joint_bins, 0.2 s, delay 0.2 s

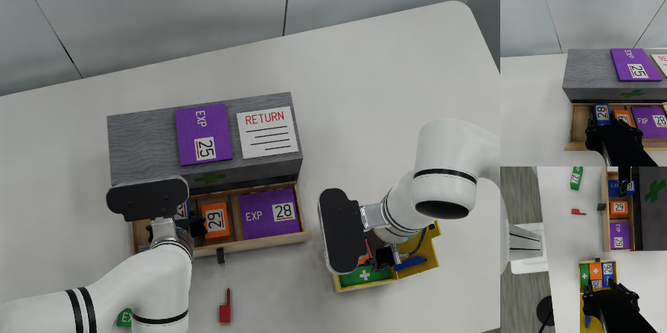R joints 52 82 -138 -96 69 80 -22, 287 -173 87, 0 2 -100, 100 -6 0, 46. L joints -62 -95 164 90 -31 -62 262, 395 102 51, 48 -3 -87, -7 -100 0, 36. Camera 164 37 900, 33 -7 -94, -22 -98 0

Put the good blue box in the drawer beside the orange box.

128 128 128 128 128 128 128 186 141 122 116 125 136 123 143 125
